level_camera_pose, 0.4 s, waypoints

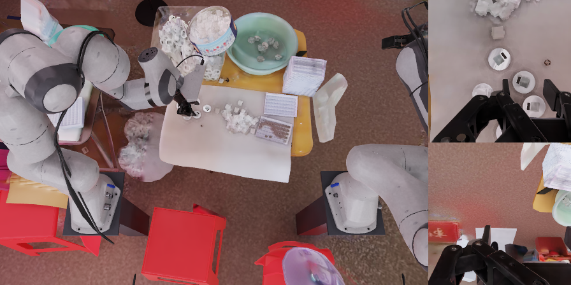R 535 821 618, -2 88 48, -100 -1 -3, 87. L -95 1157 583, 35 93 -8, -23 1 -97, 46. Camera 1217, -2 93 36, 100 2 0
R634705404498588548400499497087 L476789396535593492477501403046

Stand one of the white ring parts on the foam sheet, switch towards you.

L477795395519598495477499403046
